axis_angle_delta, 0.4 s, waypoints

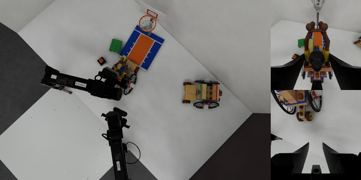R 138 -125 125, 22 31 -93, 30 -93 -23, 44. L 325 30 234, 74 21 -63, 28 -96 0, 71. Camera 244 -179 1233, 8 7 -99, 71 -70 0

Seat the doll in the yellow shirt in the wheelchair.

right position: 0.0 0.0 0.0; rotation: -0.82 0.19 0.55 0.1; gripper: 4.4
left position: -0.2 -0.2 -0.7; rotation: -0.80 -0.59 -0.08 0.1; gripper: 3.0
